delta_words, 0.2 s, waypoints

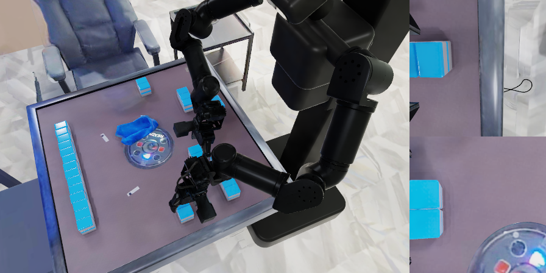R -27 1039 660, -23 97 -10, -36 1 93, 99. L -75 1014 411, -23 97 -10, -88 -25 -40, 75. Camera 1116, 0 82 57, 100 0 0

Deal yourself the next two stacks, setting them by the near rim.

R left 7 up 3 ccw 1 tipleft 1 close 1 L right 0 tipaway 0 open 1
